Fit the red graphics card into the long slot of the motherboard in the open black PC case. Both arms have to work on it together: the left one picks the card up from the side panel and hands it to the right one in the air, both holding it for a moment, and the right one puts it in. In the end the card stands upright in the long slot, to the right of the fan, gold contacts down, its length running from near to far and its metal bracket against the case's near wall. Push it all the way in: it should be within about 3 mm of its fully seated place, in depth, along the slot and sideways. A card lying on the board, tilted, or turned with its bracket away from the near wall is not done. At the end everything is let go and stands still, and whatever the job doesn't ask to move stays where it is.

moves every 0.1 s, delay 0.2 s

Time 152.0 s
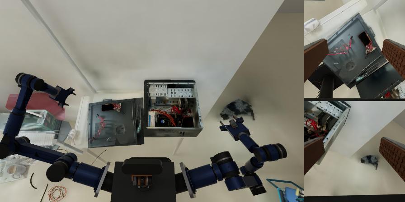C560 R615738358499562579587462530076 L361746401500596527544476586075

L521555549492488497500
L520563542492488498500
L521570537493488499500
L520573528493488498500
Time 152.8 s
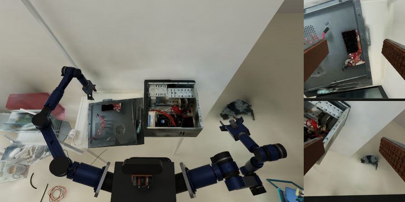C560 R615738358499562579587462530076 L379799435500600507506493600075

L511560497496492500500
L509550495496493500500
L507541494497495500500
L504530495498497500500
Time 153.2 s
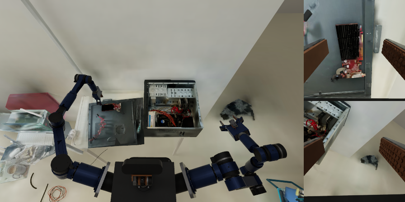C560 R615738358499562579587462530076 L385824435500600501494499600075

L501517496
L499506497
L498501498
L497501499
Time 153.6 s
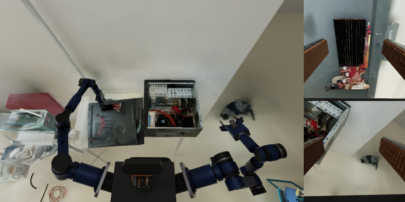C560 R615738358499562579587462530076 L387832434500600500491500600075

L497501499
L498501499
hold
hold
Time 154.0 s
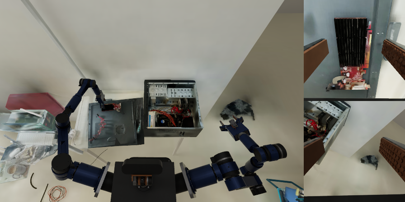C560 R615738358499562579587462530076 L387833434500600499491501600075

hold
L499504499
L499508499
L499509498
L499508498
L499507499
L499506499
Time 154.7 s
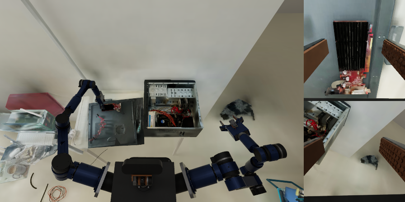C560 R615738358499562579587462530076 L385835434500600500490500600075

L499506499
L500505499
L500505499
L499504499
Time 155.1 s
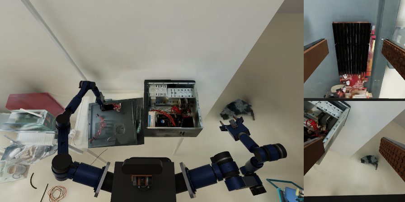C560 R615738358499562579587462530076 L385838433500600499490501600075

L499504499
L499503500
L500503500
L500503499
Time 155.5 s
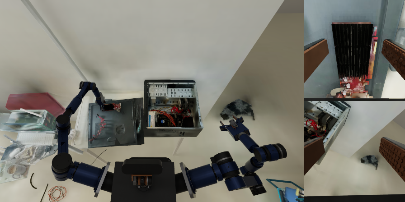C560 R615738358499562579587462530076 L385840433500600499490501600075

L500503499
L500502500
L500502499
L500502500
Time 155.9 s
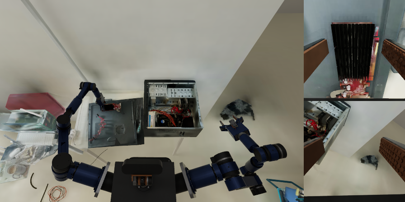C560 R615738358499562579587462530076 L385841433500600499490501600075

L500502500
L500503499
L499503499
L499502500
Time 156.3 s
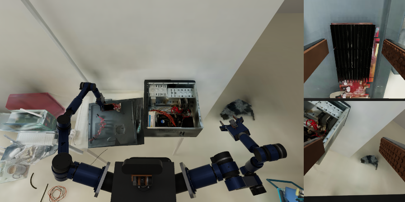C560 R615738358499562579587462530076 L385842433500600499490501600075

L500502500
L500502500
hold
hold
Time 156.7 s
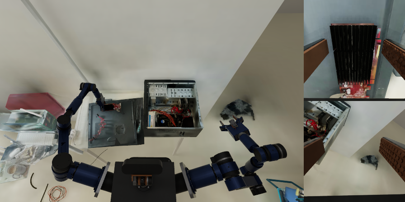C560 R615738358499562579587462530076 L384843432500600499490501600075

hold
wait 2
L500500500500499500465
L500500500500499500465
L500500500500500500475
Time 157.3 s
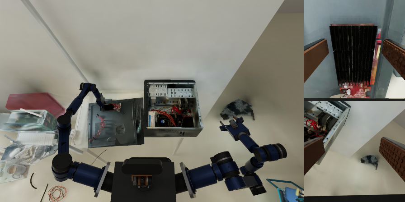C560 R615738358499562579587462530076 L384843432500600499490501600071

L500500500500500500484
L500500500500500500484
L500500500500500500484
L502477498
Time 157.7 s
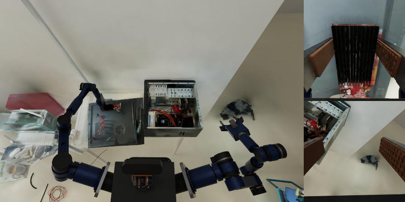C560 R615738358499562579587462530076 L384843432500600499490501600057

L505455496499499500490
L517453490496497499490
L525458484495496498490
L532463479493496497490
L534466477492495497490
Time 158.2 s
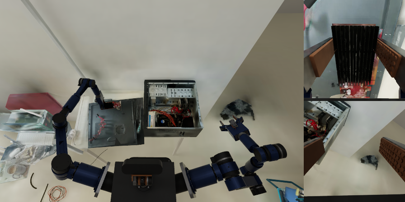C560 R615738358499562579587462530076 L392826427501600493486507599057

L535467477493495497490
L535468476493496497490
L534468476493495497490
L535468476492495497490
